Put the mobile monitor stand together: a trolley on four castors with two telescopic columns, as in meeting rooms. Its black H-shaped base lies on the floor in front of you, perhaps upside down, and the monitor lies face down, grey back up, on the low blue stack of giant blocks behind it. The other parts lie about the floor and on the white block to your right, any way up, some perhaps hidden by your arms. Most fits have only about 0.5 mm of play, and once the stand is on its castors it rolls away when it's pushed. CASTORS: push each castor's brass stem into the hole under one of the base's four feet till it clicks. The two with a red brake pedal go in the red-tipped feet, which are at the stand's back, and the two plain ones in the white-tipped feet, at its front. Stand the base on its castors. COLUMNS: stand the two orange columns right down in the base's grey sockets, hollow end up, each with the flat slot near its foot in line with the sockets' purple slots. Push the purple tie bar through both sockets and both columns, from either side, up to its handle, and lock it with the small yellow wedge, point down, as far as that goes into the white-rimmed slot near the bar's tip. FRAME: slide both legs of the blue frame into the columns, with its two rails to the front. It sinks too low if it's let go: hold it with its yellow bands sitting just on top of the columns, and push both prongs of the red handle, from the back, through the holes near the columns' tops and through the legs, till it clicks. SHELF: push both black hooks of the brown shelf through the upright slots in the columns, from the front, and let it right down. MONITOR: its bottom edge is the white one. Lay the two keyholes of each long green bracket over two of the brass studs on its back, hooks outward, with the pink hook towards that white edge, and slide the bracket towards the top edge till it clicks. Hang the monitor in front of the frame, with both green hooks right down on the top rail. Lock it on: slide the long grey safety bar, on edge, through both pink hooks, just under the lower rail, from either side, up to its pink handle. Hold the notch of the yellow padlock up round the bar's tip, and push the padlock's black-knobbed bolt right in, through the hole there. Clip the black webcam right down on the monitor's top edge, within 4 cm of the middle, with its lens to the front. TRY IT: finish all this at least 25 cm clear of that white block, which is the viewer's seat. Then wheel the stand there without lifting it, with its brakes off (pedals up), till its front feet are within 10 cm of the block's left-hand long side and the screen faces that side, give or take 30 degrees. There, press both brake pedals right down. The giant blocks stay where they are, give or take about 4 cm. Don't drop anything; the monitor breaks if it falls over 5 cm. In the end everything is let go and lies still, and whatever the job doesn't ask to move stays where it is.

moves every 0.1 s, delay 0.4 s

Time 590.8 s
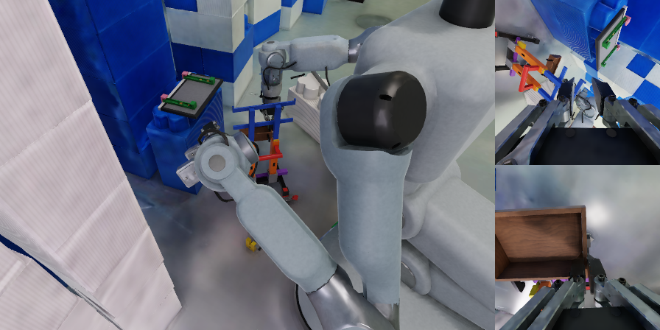C549 R521717466505596473598500518005e606621471 L478640401490553584446426541024e546639281

R501499503
R501499503
R501499503
R501499503
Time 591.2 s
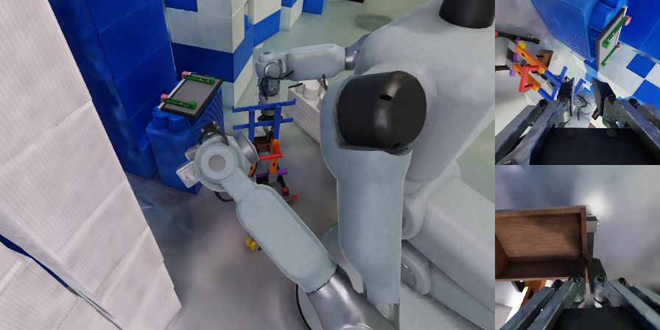C549 R522718464506596472598499519005e604624469 L478640401490553584446426541024e546639281

R501499503
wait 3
R502500489 L504505504499504507500
R505500478 L508509508498508515500
R504502481 L512512511498510516500
R503502492 L513512511498510515500
L512512510497510515500
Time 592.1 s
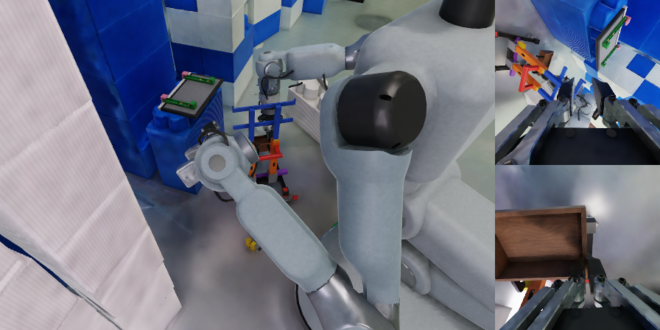C549 R522717464506596473598499519005e604624469 L478640401489553584451424542024e546639280

Re499494505 L512511510497511516500e494488485
Re499494505 L512511511498511516500e489485480
L514514510497511516500
L514514509496510515500
